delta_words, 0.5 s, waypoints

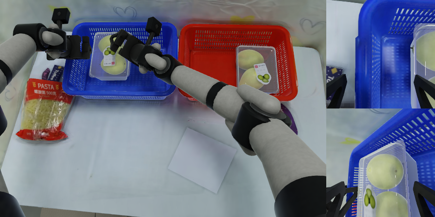R -158 697 501, -60 46 66, 59 80 -2, 89. L -315 713 497, 8 89 46, 100 -7 -4, 89. Camera 826, -4 93 38, 100 5 0

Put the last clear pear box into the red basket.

R up 40 near 5 ccw 1 tipleft 1 open 1 L right 15 up 30 cw 1 tipright 1 open 1
